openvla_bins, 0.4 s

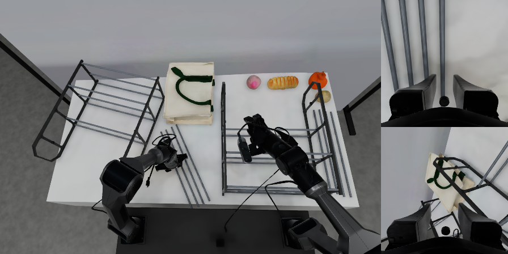R 202 -6 807, -29 -43 85, 32 80 51, 41. L -76 178 1066, 7 39 92, -92 38 -9, 25. Camera 1084, -8 -38 -92

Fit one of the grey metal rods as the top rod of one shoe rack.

128 128 128 128 128 128 102 128 130 132 128 128 128 64
